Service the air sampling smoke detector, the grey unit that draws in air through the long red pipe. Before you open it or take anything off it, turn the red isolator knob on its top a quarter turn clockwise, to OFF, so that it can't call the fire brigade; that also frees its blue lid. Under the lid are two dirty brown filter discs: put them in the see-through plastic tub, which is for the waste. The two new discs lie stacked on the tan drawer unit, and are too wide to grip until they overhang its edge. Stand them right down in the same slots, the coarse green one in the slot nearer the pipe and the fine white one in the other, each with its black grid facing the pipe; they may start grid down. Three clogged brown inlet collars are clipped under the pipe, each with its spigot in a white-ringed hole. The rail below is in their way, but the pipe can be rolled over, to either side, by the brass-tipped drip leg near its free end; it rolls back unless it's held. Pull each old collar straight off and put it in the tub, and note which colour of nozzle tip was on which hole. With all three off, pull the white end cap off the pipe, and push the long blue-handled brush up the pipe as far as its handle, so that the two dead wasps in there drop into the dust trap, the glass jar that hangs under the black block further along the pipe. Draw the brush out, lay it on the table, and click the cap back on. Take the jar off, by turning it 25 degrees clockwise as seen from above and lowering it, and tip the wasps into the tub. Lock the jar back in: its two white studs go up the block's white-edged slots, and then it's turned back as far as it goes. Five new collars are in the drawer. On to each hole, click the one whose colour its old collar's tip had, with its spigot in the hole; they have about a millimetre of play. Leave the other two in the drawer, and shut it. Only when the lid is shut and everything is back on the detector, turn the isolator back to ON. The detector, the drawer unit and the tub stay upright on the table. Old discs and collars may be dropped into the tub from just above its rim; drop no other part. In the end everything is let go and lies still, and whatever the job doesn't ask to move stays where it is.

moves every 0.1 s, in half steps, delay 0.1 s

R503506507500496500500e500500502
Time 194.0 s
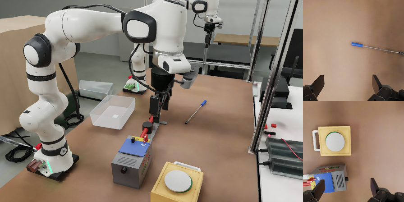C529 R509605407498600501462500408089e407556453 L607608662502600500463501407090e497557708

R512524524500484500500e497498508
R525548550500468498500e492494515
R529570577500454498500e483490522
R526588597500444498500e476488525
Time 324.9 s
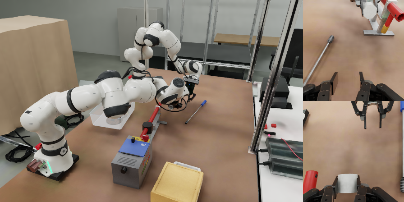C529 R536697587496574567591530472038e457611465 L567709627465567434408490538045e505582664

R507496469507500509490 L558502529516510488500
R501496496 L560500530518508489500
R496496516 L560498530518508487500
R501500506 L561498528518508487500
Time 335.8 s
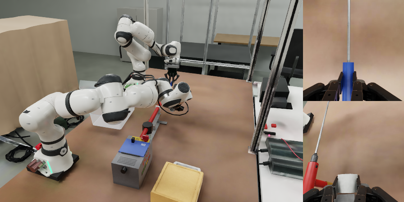C529 R537696583493572569590534473038e457613460 L542695683491595470405501530022e448574668

hold
L492502474
L484502449
L476500432
L476500436500498500490
L479502440e456528497
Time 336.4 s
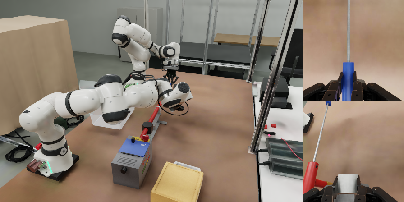C529 R537696583493572569590534473038e457613460 L538695671491595470404501530022e441577668

L481502440e458528496
L481500438
L479500436
L479500436
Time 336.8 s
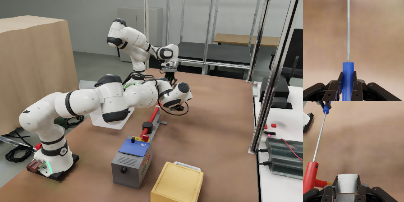C529 R537696583493572569590534473038e457613460 L534696658491595469404501529022e433581669

L481502436
L481500436
L481500438
L481500438e475520502
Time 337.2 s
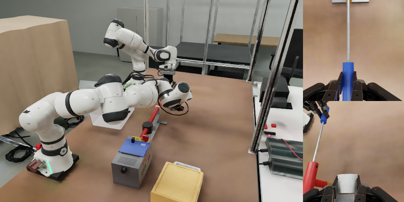C529 R537696583493572569590534473038e457613460 L530696646491595469404501529022e428583671

L481502438e476522498
L479502438
L479500436498498502490
L479500436
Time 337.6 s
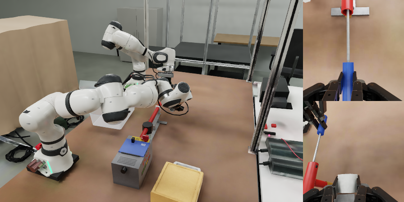C529 R537696583493572569590534473038e457613460 L525696631491595469404500529022e424587671

L481502436
L483500441
L486500449
L490500462
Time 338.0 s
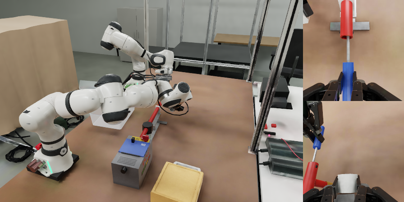C529 R537696583493572569590534473038e457613460 L521696619491594468404500529022e422588672

L493500469
L494500473
L495500477
L497500483
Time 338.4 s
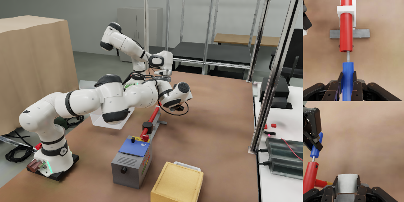C529 R537696583493572569590534473038e457613460 L520696613491594468404500529022e422589671

L496498485
L496498485
L497498483
L497500483
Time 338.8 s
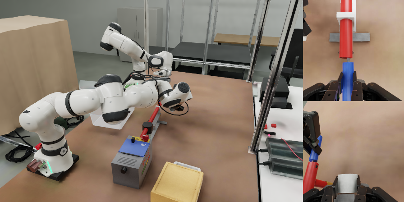C529 R537696583493572569590534473038e457613460 L519696611491594469404500529022e422589671

L498500488
L499500494
hold
hold
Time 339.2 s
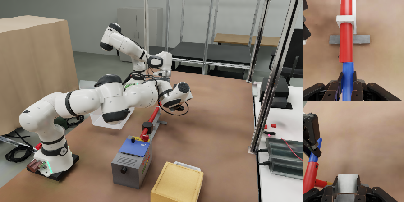C529 R537696583493572569590534473038e457613460 L518696609491595469404500529022e422589671

hold
L508498526
L516498553
L521498572
L518498569
L517498563
